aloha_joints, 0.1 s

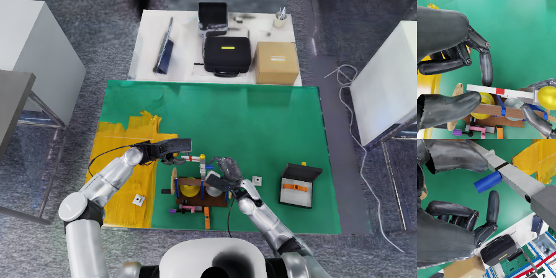R joints -25 -4 40 -83 26 -5 15, 452 -9 220, 29 76 -58, 94 -11 33, 26, tips 69 133 65, 40 131 142, 26 99 68, 2 107 71, -20 113 68. L joints -72 26 -71 -72 44 -29 27, 461 84 300, -42 -62 -66, -87 49 9, 9, tips 44 -128 75, 7 -123 143, -8 -97 68, -29 -99 69, -49 -98 67. Camera 79 14 1326, 41 -2 -91, -3 -100 1
[-1.265, 0.451, -1.231, -1.259, 0.776, -0.515, 0.472, 0.09, 0.044, -0.128, 0.075, 0.007, -0.123, 0.143, -0.008, -0.097, 0.068, -0.029, -0.099, 0.069, -0.049, -0.098, 0.067, -0.441, -0.076, 0.702, -1.445, 0.447, -0.087, 0.255, 0.25, 0.069, 0.133, 0.065, 0.040, 0.131, 0.142, 0.026, 0.099, 0.068, 0.002, 0.107, 0.071, -0.020, 0.113, 0.068]

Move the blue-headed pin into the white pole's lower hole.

[-1.254, 0.449, -1.236, -1.253, 0.761, -0.510, 0.454, 0.03, 0.044, -0.128, 0.076, 0.007, -0.123, 0.143, -0.008, -0.097, 0.068, -0.029, -0.099, 0.069, -0.049, -0.098, 0.067, -0.414, -0.145, 0.680, -1.569, 0.424, -0.042, 0.299, 0.30, 0.069, 0.133, 0.064, 0.040, 0.130, 0.142, 0.026, 0.099, 0.068, 0.002, 0.107, 0.071, -0.020, 0.113, 0.068]
